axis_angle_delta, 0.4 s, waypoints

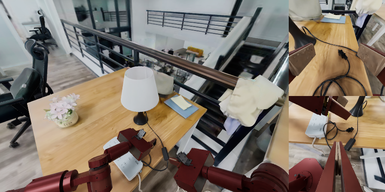R 525 -119 124, 50 55 -67, 74 -67 0, 0. L 654 -15 104, 64 -58 -50, -67 -74 0, 74. Base. Camera 311 0 647, 78 0 -63, 1 -100 1

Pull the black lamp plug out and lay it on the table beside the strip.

done
